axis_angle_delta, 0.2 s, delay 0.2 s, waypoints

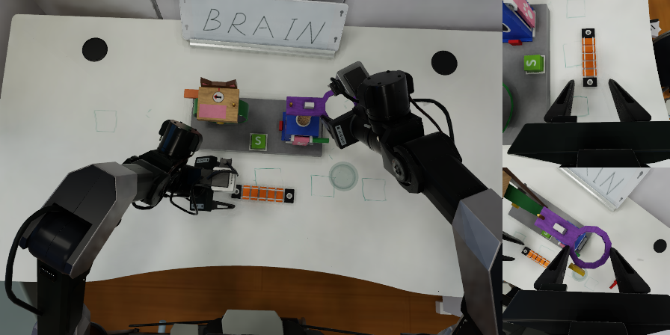R 439 -146 178, 52 27 -81, 49 -87 3, 74. L 303 61 41, -5 -70 -71, -100 6 1, 65. Camera 195 14 951, 17 1 -99, 3 -100 0

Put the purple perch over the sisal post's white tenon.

right position: 0.0 0.2 -0.8; rotation: 0.41 0.91 -0.01 0.1; gripper: 3.3
left position: 0.0 0.1 0.0; rotation: 0.63 0.73 0.26 0.2; gripper: 6.5
